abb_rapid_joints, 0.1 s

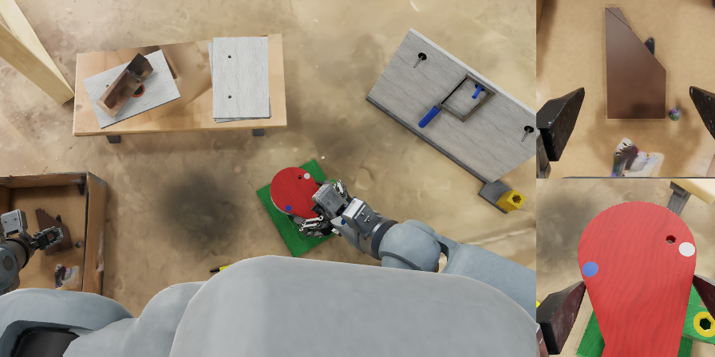R joints -54 36 -39 117 35 -26 10, 270 -20 180, 36 56 -75, 84 -55 0, 86. L joints 89 -4 22 -90 -111 -10 -8, 137 571 68, 27 14 -95, 43 -90 -1, 83. Camera 103 41 1190, 20 2 -98, 11 -99 0
T_ROB_R: MoveAbsJ [-53.5,36.4,-39.0,117.2,35.4,-26.3,9.7], vmax, fine, tool0;
T_ROB_R: g_MoveTo 86.4;
T_ROB_L: MoveAbsJ [88.5,-4.3,22.4,-90.2,-111.3,-9.7,-8.3], vmax, fine, tool0;
T_ROB_L: g_MoveTo 83.1;

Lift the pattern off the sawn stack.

T_ROB_R: MoveAbsJ [-53.5,36.2,-38.8,117.9,35.4,-26.6,10.1], vmax, fine, tool0;
T_ROB_R: g_MoveTo 45.8;
T_ROB_L: g_MoveTo 84.2;
